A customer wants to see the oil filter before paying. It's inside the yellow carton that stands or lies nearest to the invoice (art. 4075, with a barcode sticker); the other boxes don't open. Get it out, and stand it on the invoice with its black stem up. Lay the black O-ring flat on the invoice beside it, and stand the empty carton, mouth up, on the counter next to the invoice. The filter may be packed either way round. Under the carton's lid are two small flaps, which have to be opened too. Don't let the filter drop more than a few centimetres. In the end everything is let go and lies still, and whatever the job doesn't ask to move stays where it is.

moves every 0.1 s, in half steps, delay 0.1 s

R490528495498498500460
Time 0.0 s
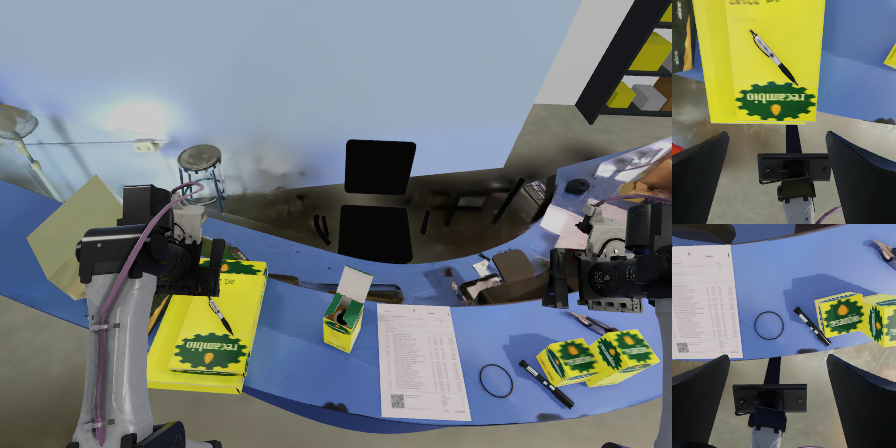C548 R612644335501585552600502495087 L434647341502587548600501495087

R481556490496496500460
R475570485496496500460
R470566481498496498477
R470562481500496498486
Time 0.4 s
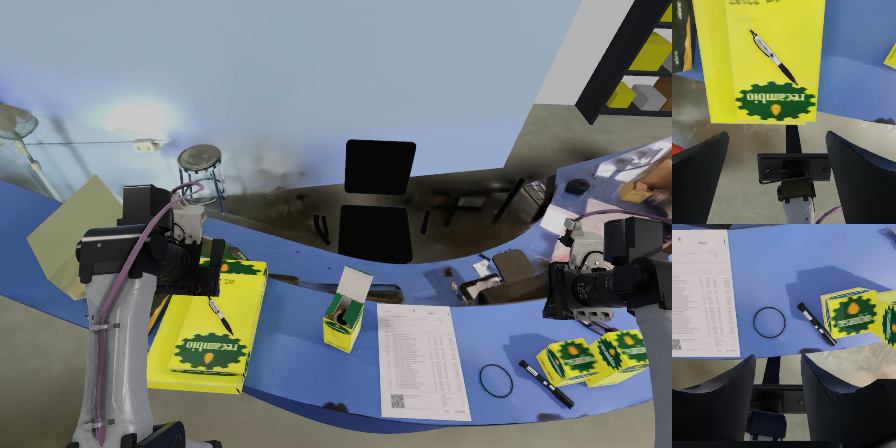C548 R610656334499588548600502497035 L434647341502587548600501495087

R470564483498498500500
R472566483498498500500
R471568485498498500500
R472566483498500500500
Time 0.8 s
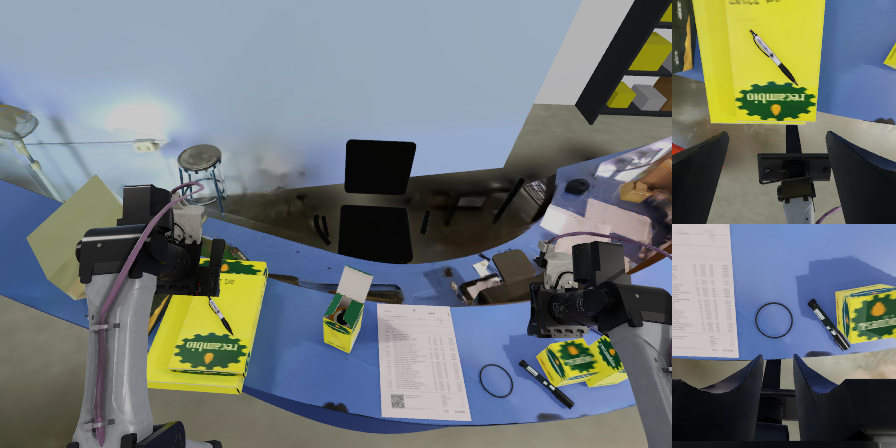C548 R604671331497590544600502502027 L434647341502587548600501495087

R471566485498500500500
R471568485498500500500
R471566485498500500500
R471566485498500500500
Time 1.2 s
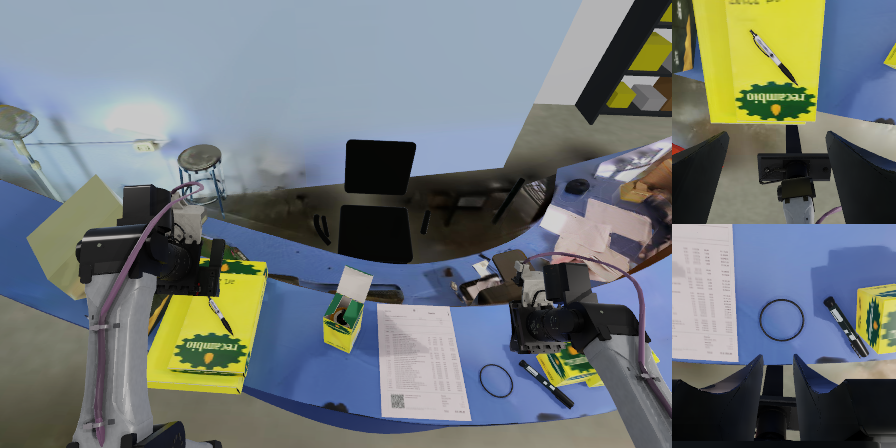C548 R600683329497591541600501505027 L434647341502587548600501495087

R471566487500500500500
R475562487500500502500
R481540490
R485530494502502500500
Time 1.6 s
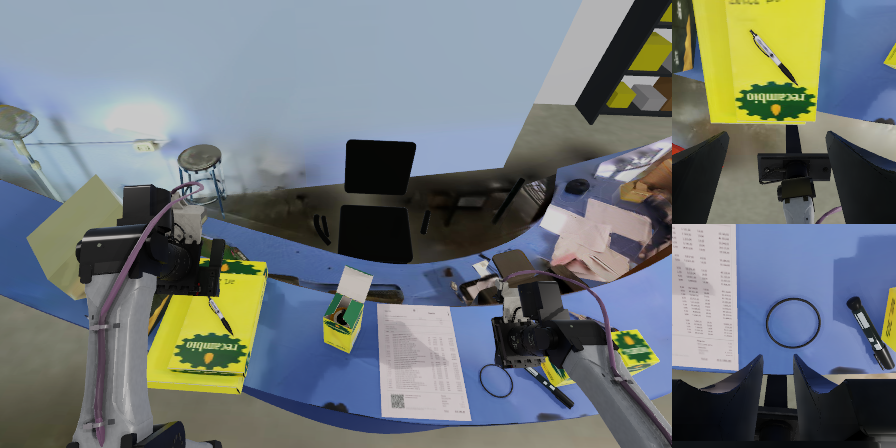C548 R596697325496593536600501508027 L434647341502587548600501495087

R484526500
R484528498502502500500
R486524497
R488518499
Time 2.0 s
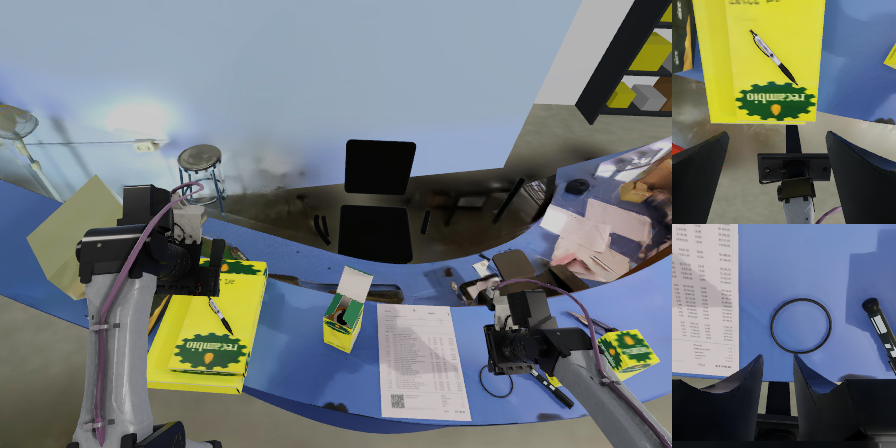C548 R594701325496593536600501509027 L434647341502587548600501495087

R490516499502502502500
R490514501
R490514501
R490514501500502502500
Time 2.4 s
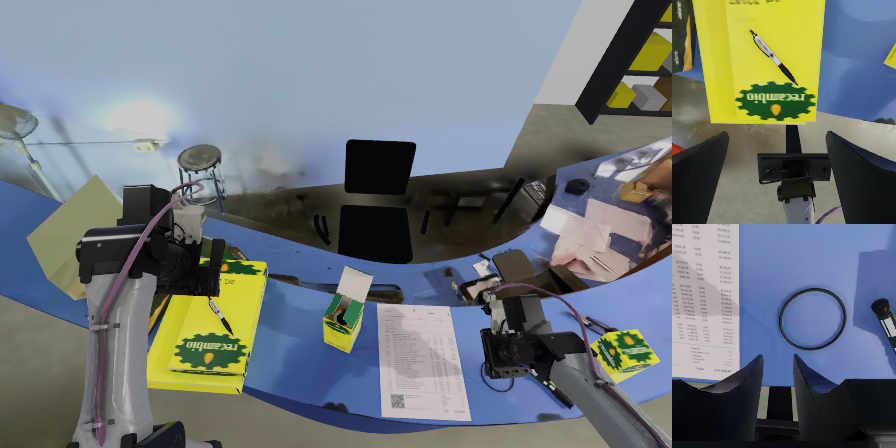C548 R593705324496593536600501509027 L434647341502587548600501495087

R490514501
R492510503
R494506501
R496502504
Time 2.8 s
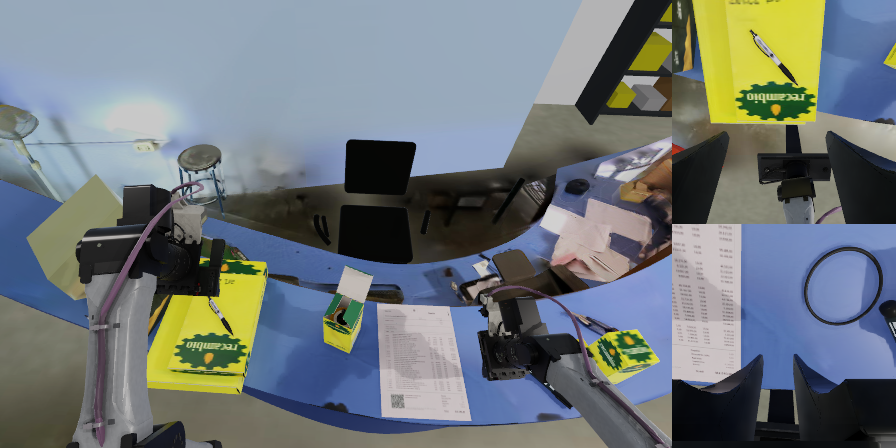C548 R593706324496593535600501509027 L434647341502587548600501495087

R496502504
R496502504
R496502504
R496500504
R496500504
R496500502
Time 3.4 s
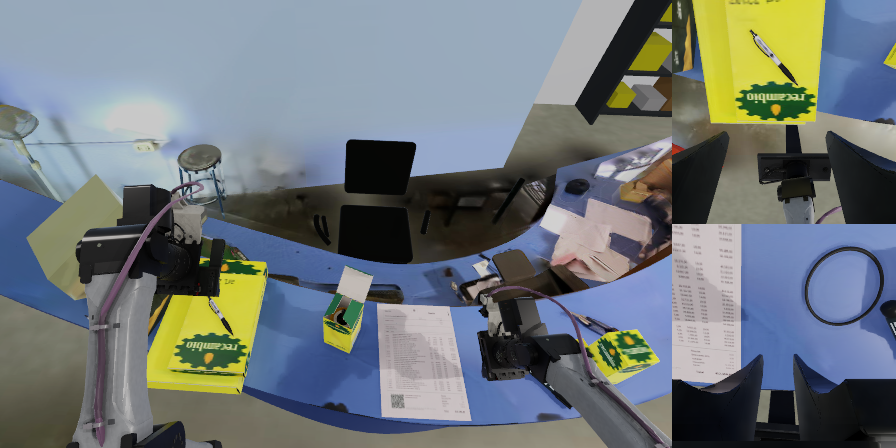C548 R592707324496593536600501509027 L434647341502587548600501495087

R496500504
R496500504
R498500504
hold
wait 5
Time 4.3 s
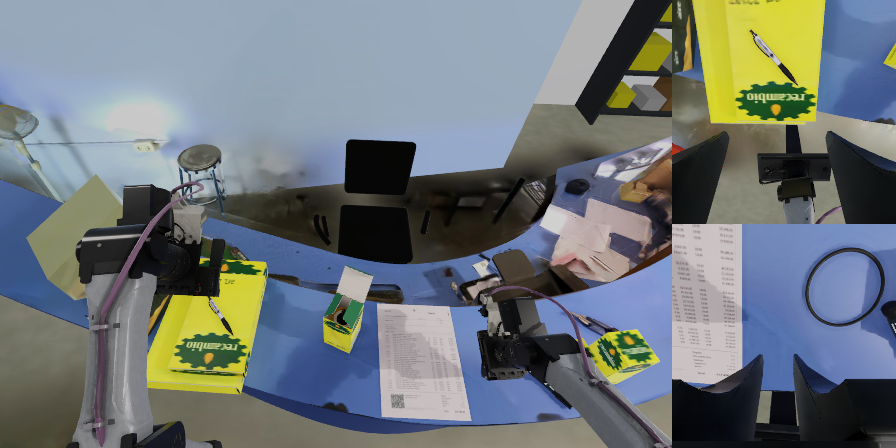C548 R592707324496593536600501508027 L434647341502587548600501495087

hold
R510514523
R520526542
R521524534
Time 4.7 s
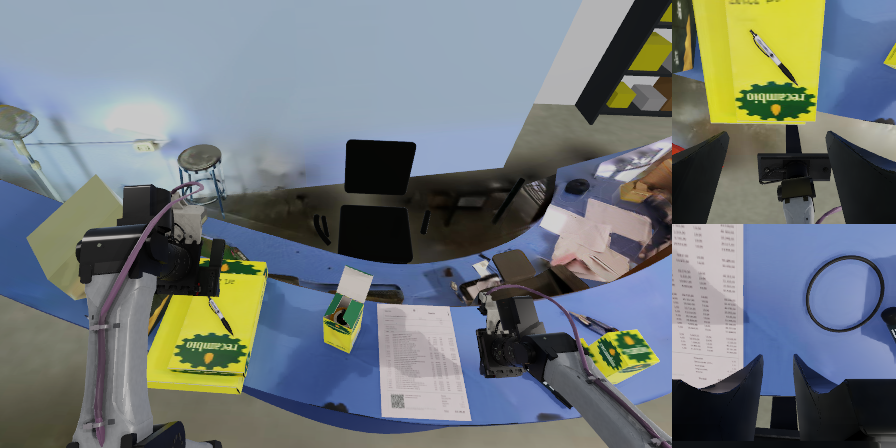C548 R592708326496593537600501508027 L434647341502587548600501495087

R525518535
R524510543504496500500
R521510544504494500500
R518500542504494500500
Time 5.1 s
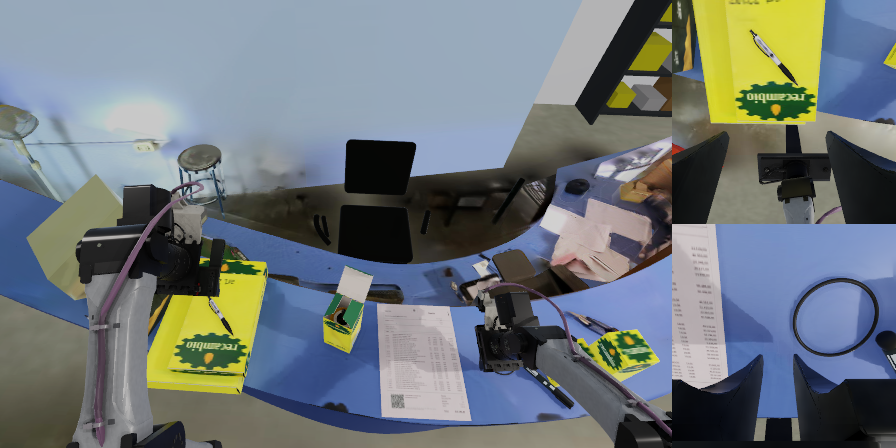C548 R595714330497594534600500506027 L434647341502587548600501495087

R514496540506494501500
R512496537508496503500
R511498531508496503500
R509498529506496503500
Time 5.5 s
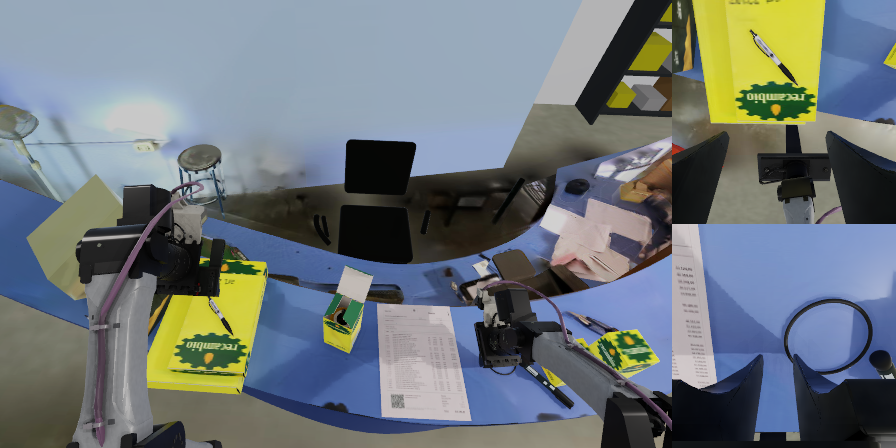C548 R597717334498594534600500507027 L434647341502587548600501495087

R506494523506496503500
R506498519
R506498519506498503500
R507504513
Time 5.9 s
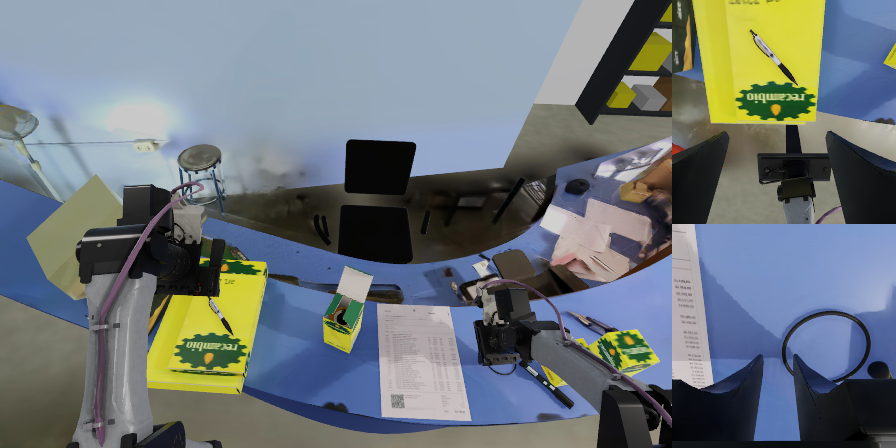C548 R597718336497593535600500508027 L434647341502587548600501495087

R505504507
R506500505
R506500501
R506500501
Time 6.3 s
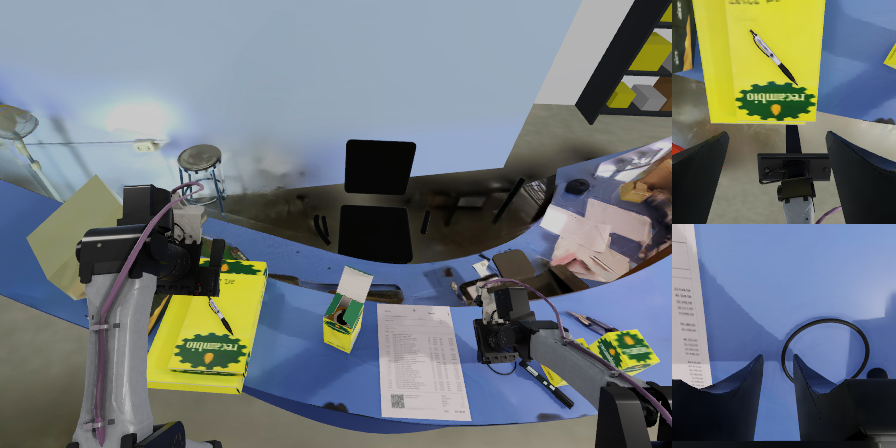C548 R597719337497593536600500508027 L434647341502587548600501495087

R506500501
R506500501
R506500501
hold
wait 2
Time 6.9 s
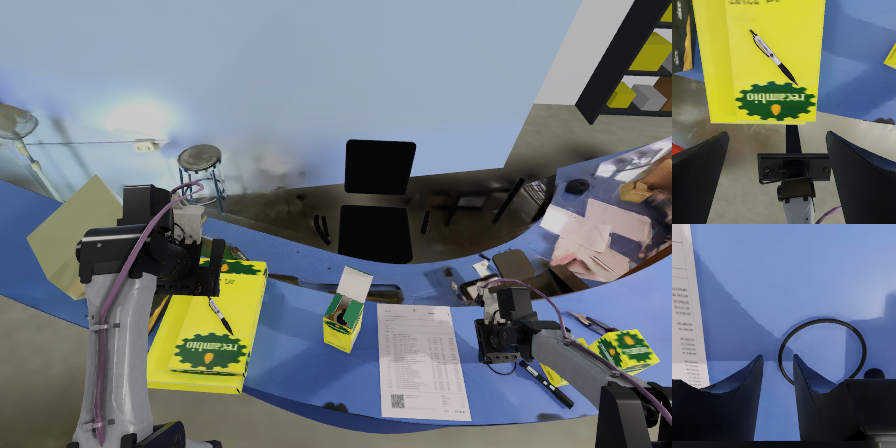C548 R598719337496593536600501508027 L434647341502587548600501495087

hold
hold
hold
R500500502500500500495
R500500500500500500495
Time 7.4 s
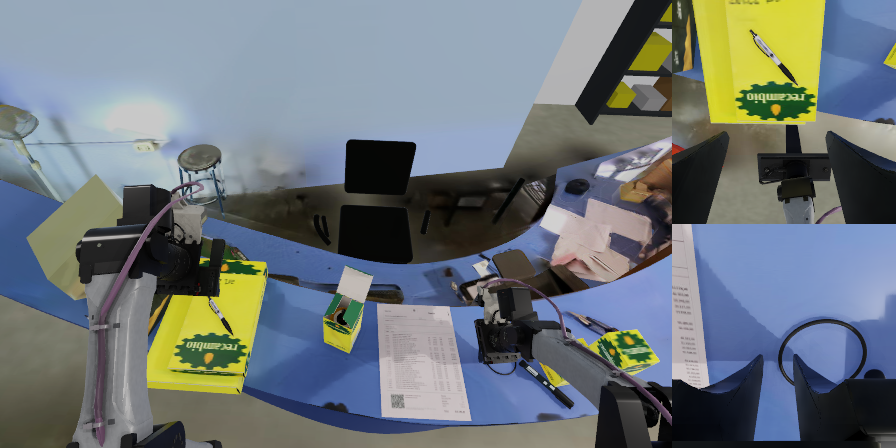C548 R598719337496593536600501509026 L434647341502587548600501495087

R500500500500500500494
R498500500500500500494
R498500500500500500494
R498500500500500500494
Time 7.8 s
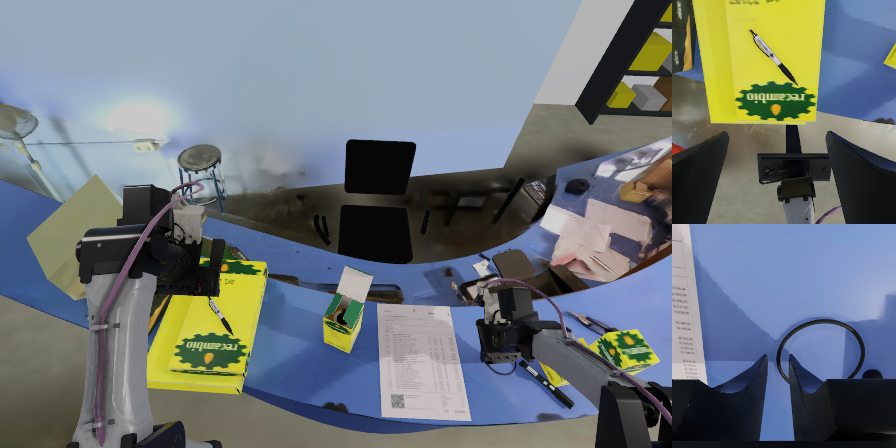C548 R598719337496593536600501509018 L434647341502587548600501495087

R498500500500500500494
R498500500500500500494
R498500500500500500495
R498500500500500500495
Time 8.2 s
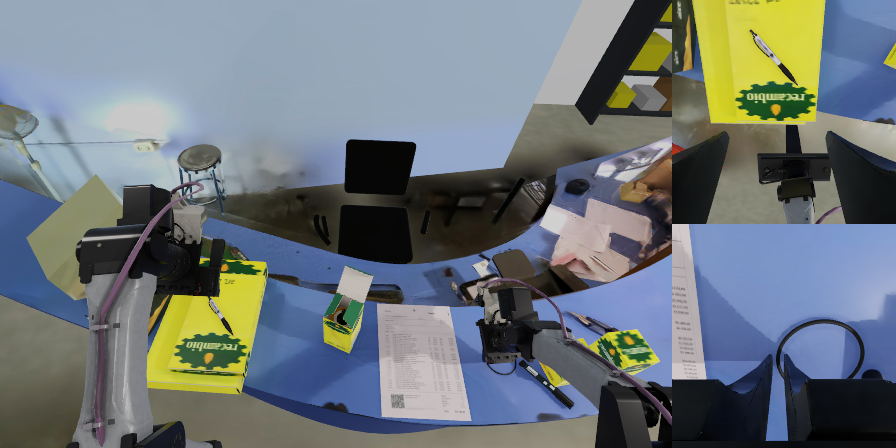C548 R598719337496593536600500509009 L434647341502587548600501495087

R498500500500500500495
hold
hold
hold
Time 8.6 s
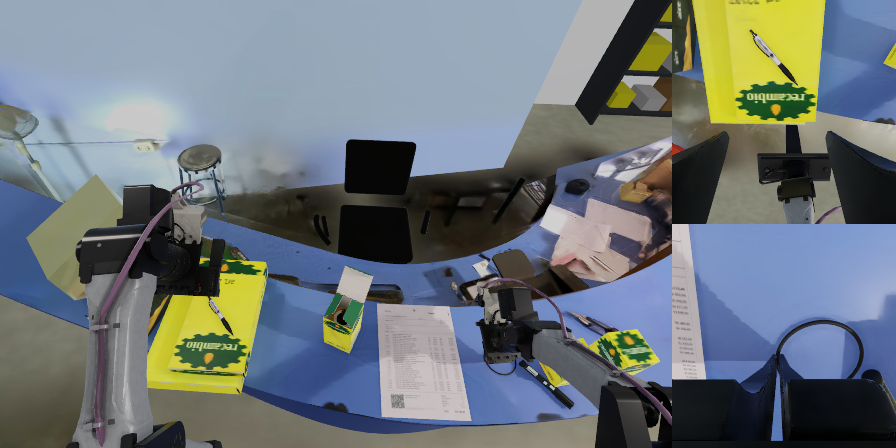C548 R598719337496593536600500509003 L434647341502587548600501495087

hold
R498500500500502502507
hold
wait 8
R498468500
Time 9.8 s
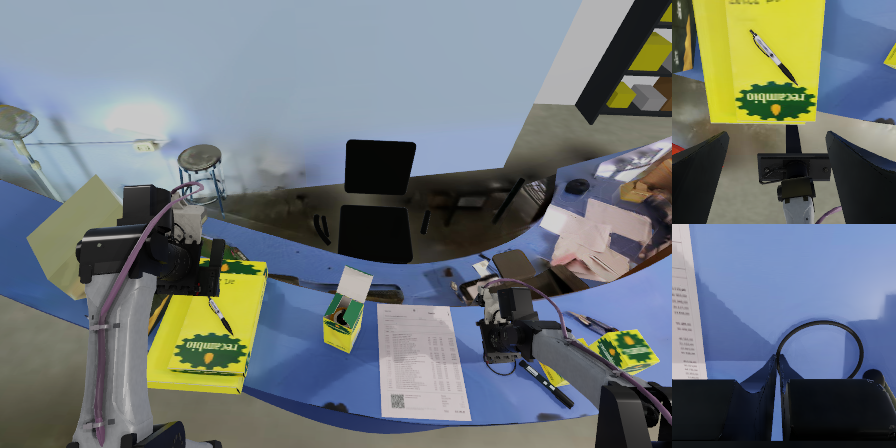C548 R598719337496593536600501509003 L434647341502587548600501495087

R498438502
R472428519504494498500
R448426551514490497500
R438438552514488497500
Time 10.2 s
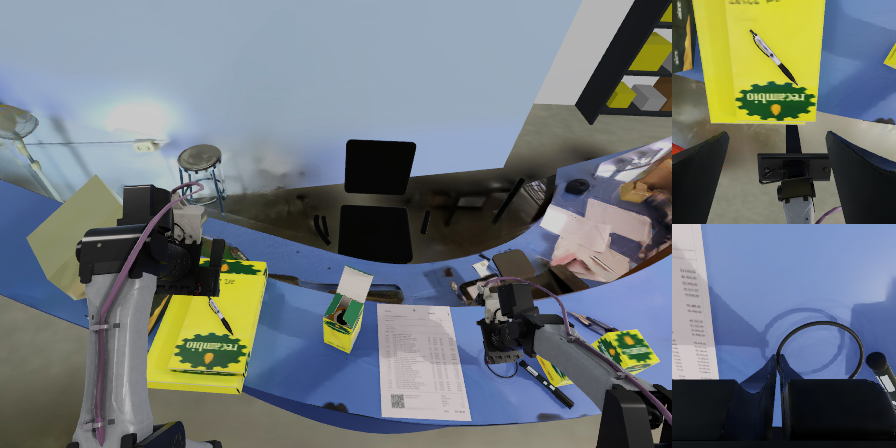C548 R595714336494595532599503510003 L434647341502587548600501495087

R437458546508490497500
R435478543505490494500
R427488543503488494500
R448488533505492494500
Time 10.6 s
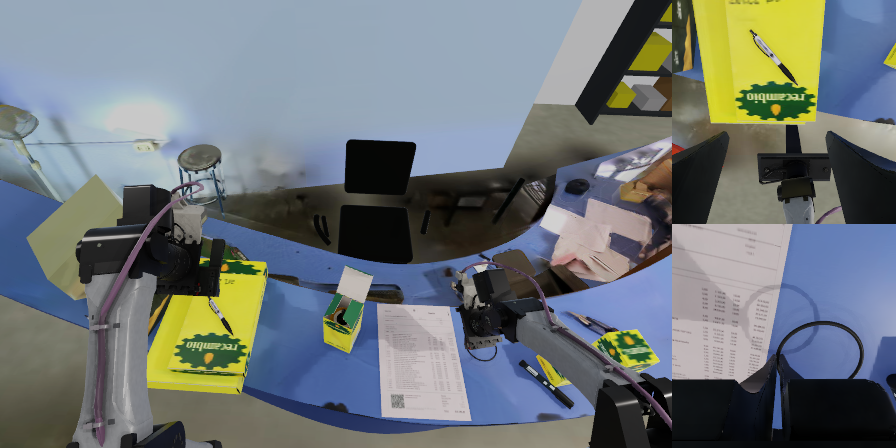C548 R581710343489594533598504520003 L434647341502587548600501495087

R450486535505494494500
R443486540507492495500
R427486547507490495500
R446488537507492495500
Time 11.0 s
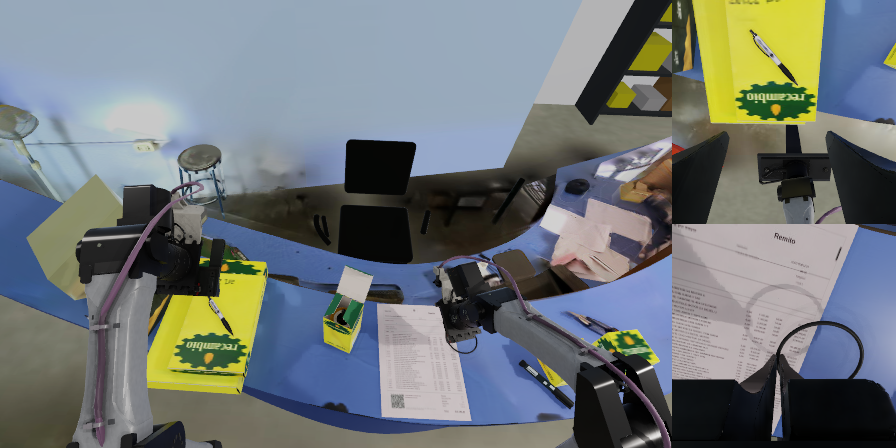C548 R570710347487594532597504526003 L434647341502587548600501495087

R452488537507494495500
R456490536507494493500
R452492535507492493500
R461494530505494494500
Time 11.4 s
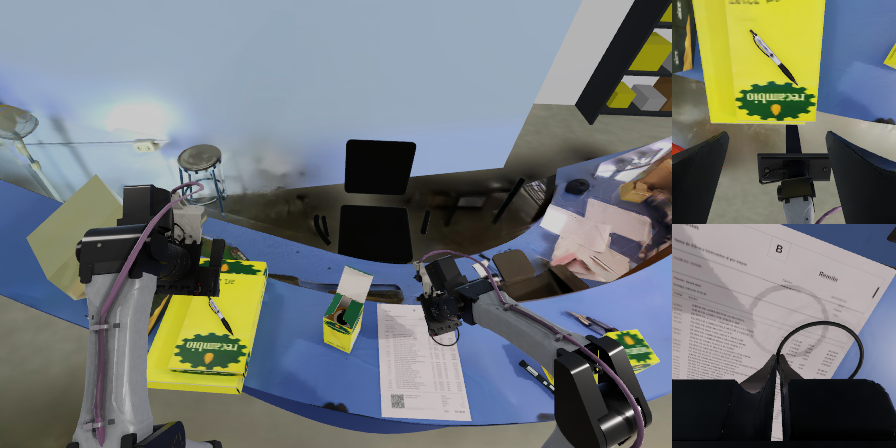C548 R561711351486594532595504530003 L434647341502587548600501495087

R471492527505496494500
R484496522507498495500
R490500517507498495500
R494504517507498495500
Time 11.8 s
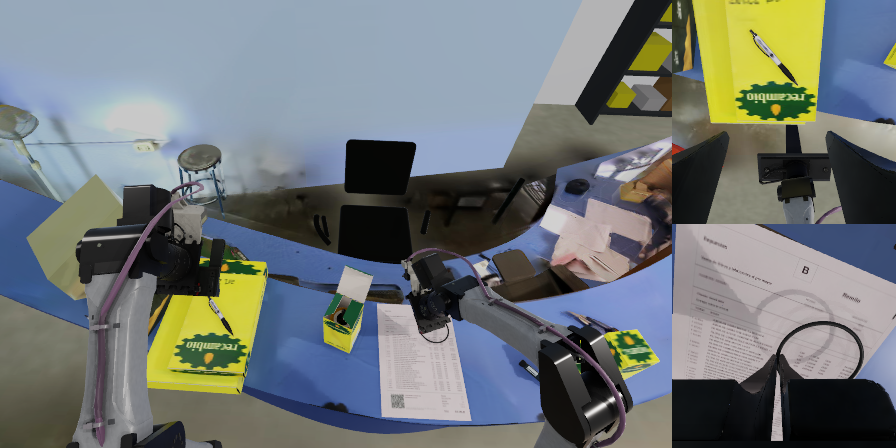C548 R557712352485594532595504532003 L434647341502587548600501495087

R496508516507498495500
R497512514505498494500
R499512510505498494500
R501512506503498492500
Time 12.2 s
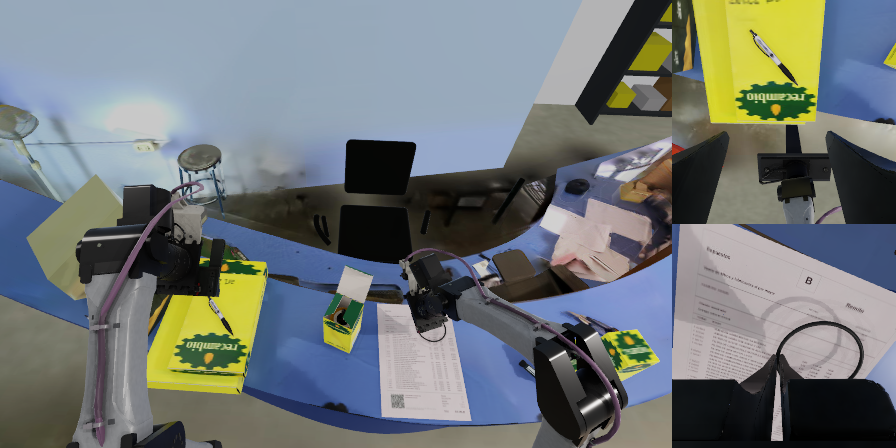C548 R556714354485593533595504532003 L434647341502587548600501495087

R502508504503498492500
R504506502503498492500
R504504502503500494500
R504502502503500494500
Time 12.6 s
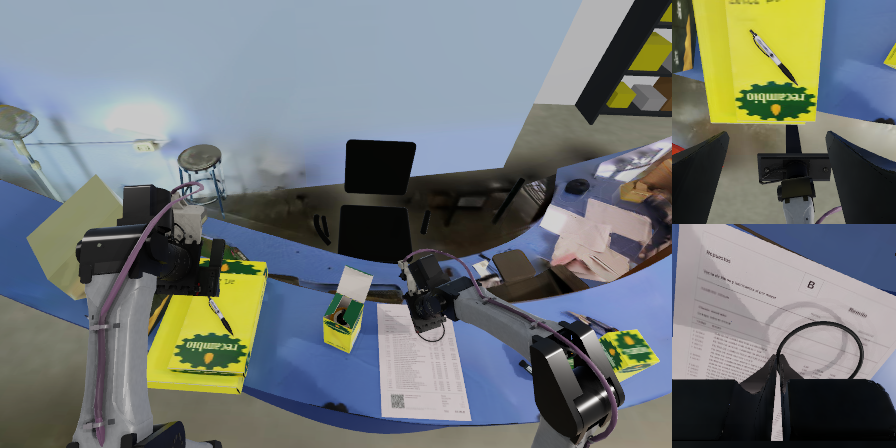C548 R556715354485593533595504532003 L434647341502587548600501495087

R506504503503500492500
R506504503503498492500
R506504503503498492500
R504504502503498492500
R504504502503498494500
R506504503503498494500
R506504503503498492500
R506504501503498492500
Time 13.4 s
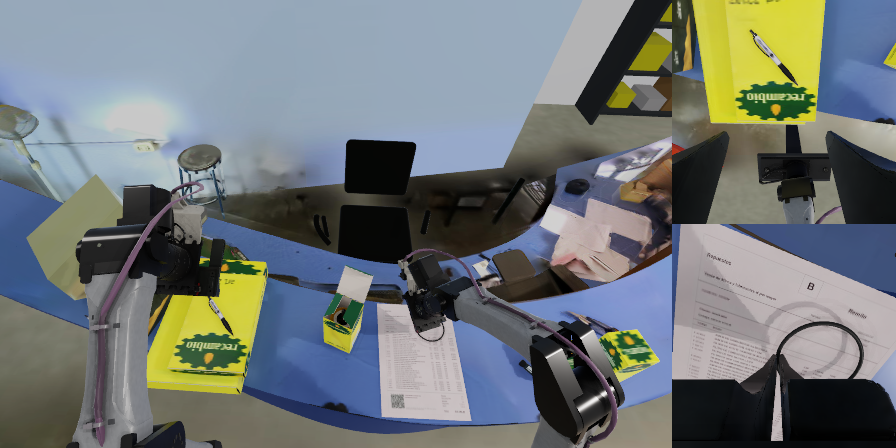C548 R556715354485593533595504532003 L434647341502587548600501495087

R506504501503498492500
R506504501503498492540
R506504501503498492540
R506504501503498492540
R506504501501498494540
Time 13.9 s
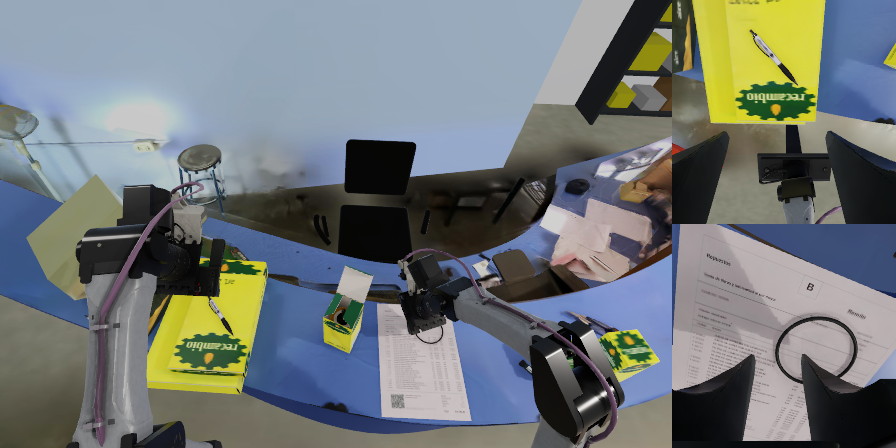C548 R556715354486593534595503532045 L434647341502587548600501495087

R504502500500498496538
R504502500500498498519
hold
hold
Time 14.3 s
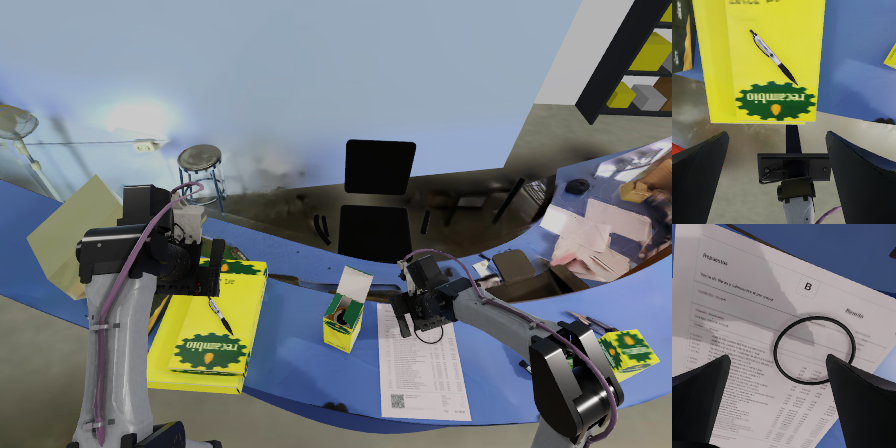C548 R556715354487593534595502532086 L434647341502587548600501495087

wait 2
R498466500502496500500
R494432497506494503500
R480424498517488514500
R459414512534480526500
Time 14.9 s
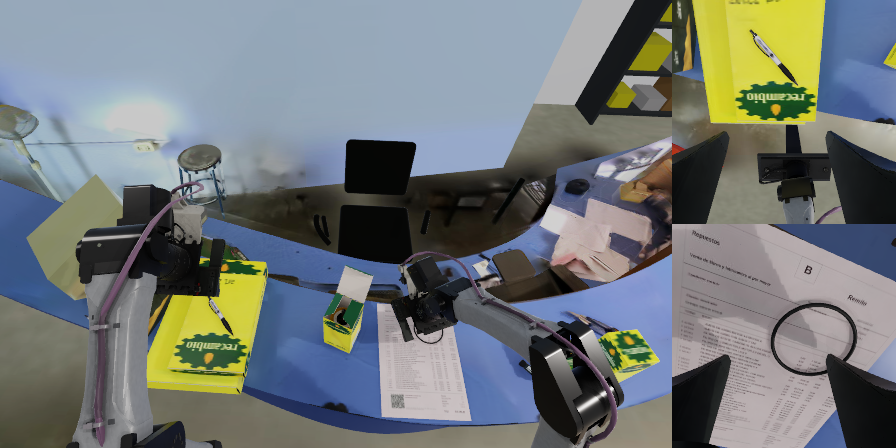C548 R558715352488594531594501533086 L434647341502587548600501495087

R449426505539476532500
R452458483531472529500
R455480473525470529500
R455484473525468529500
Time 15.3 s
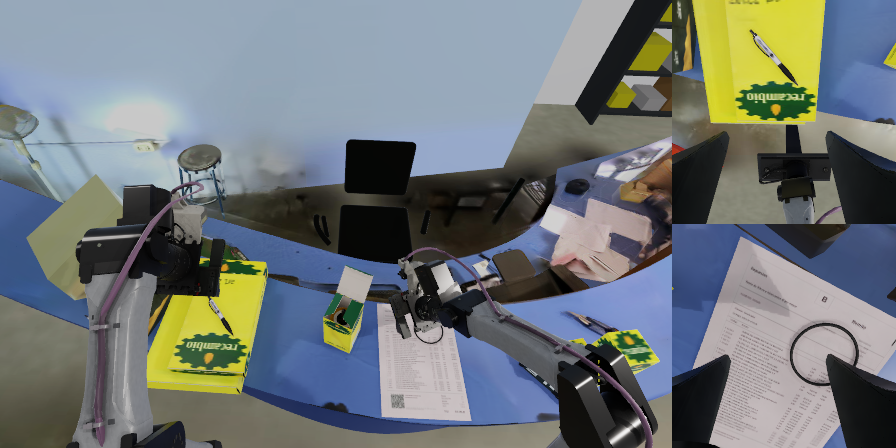C548 R551707354472583548590506543086 L434647341502587548600501495087

R454478475527468529500
R452474475527468529500
R451476473527468529500
R451478473527468529500
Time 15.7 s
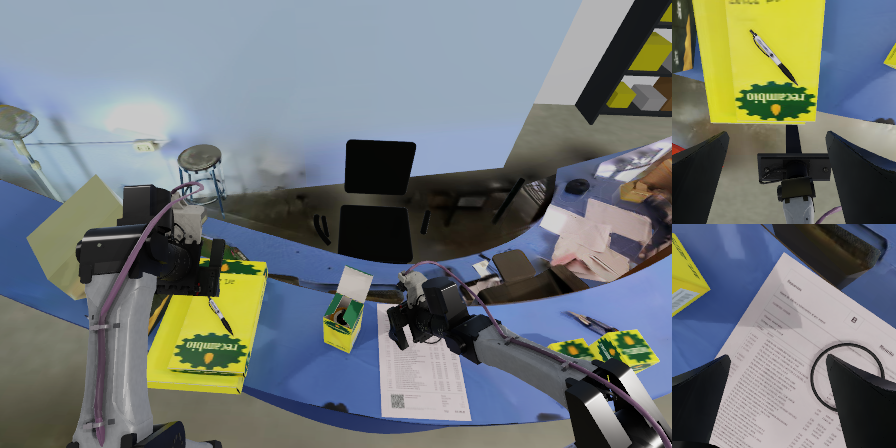C548 R544708352452568556581510558086 L434647341502587548600501495087

R451480471527466529500
R453480469527466529500
R453480469527466529500
R453482469525466527500
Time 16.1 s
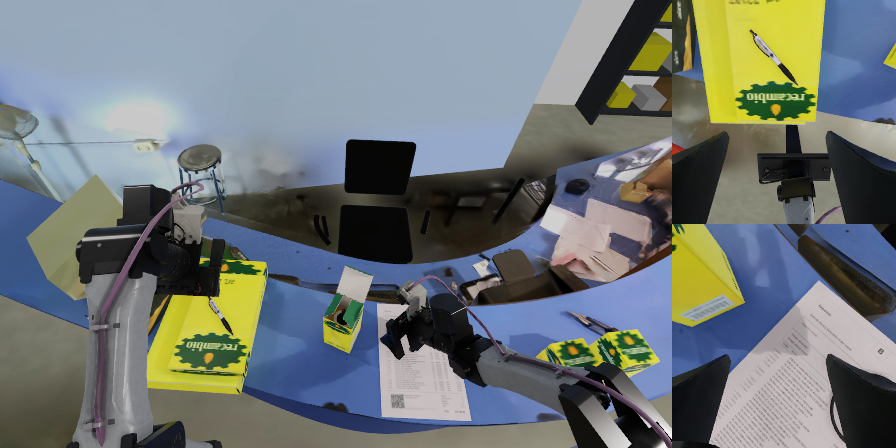C548 R538707350437551558572511569086 L434647341502587548600501495087

R451490467523466527500
R453504465520466524500
R458514463516468520500
R463514466512470517500
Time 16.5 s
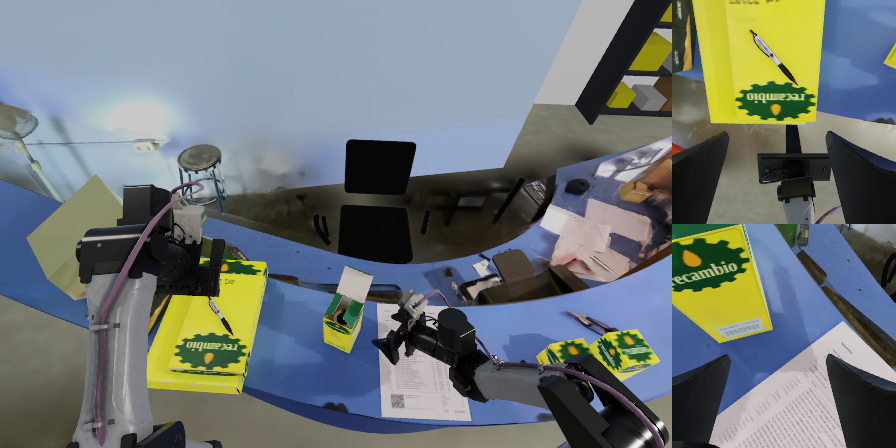C548 R531703348422528556560507580086 L434647341502587548600501495087

R467508470511474513500
R476506475505480509500
R478504478505482509500
R480500482509482511500
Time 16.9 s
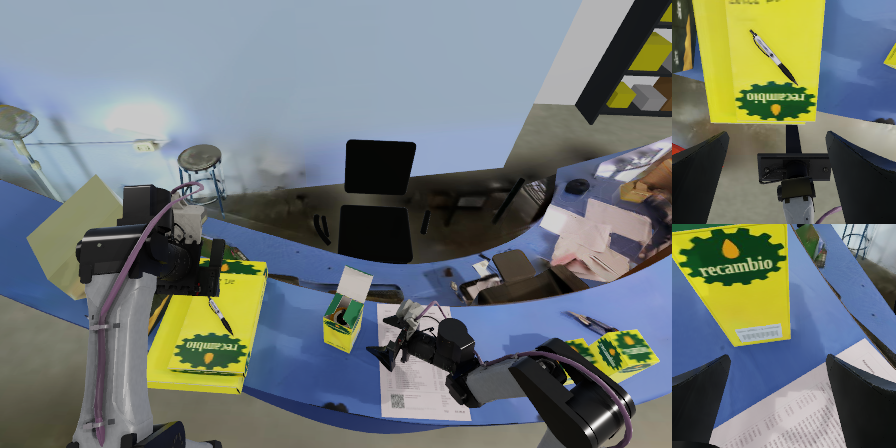C548 R527704346415518550551504586086 L434647341502587548600501495087

R478504480509482511500
R478508478507482509500
R480506480503484506500
R486504484500488504500
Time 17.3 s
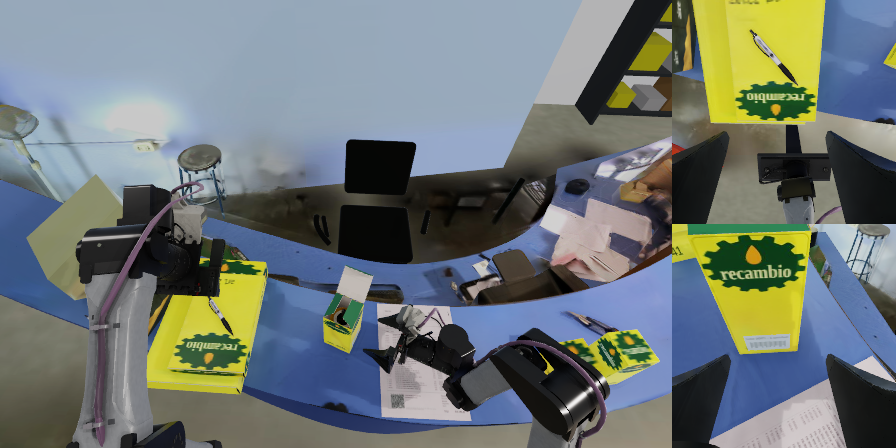C548 R524704345412509546546500589086 L434647341502587548600501495087

R489500489498492504500
R491498491498494504500
R493498491498494502500
R493498491496494502500
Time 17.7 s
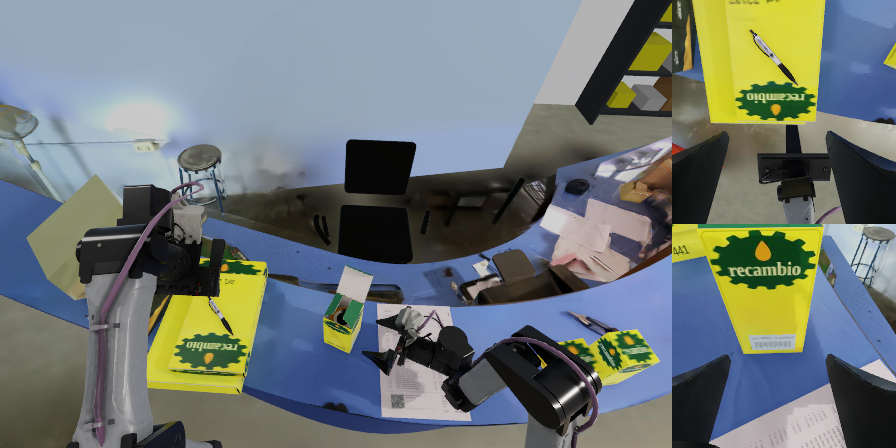C548 R524705344411508544544500590086 L434647341502587548600501495087

R493498491496494502500
R495498493496494502500
R495498493496496502500
R495498493496496502500
